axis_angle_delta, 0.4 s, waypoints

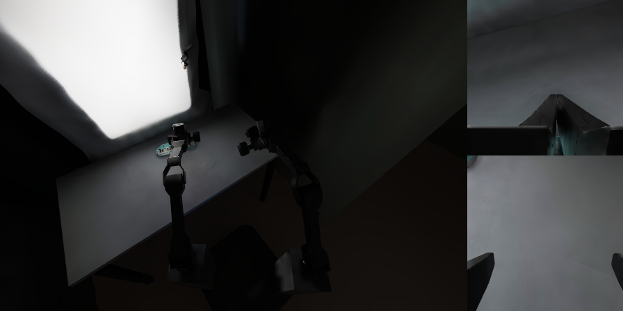R 539 7 131, 51 49 -71, 60 -79 -12, 86. L 689 395 32, 83 17 -53, 20 -98 0, 0. Camera -112 38 863, 62 4 -78, 5 -100 -1

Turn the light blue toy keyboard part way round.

right position: 0.1 -0.2 0.0; rotation: -0.57 -0.17 -0.80 0.2; gripper: 8.6
left position: -2.2 -1.3 -0.5; rotation: -0.23 0.97 -0.03 3.7
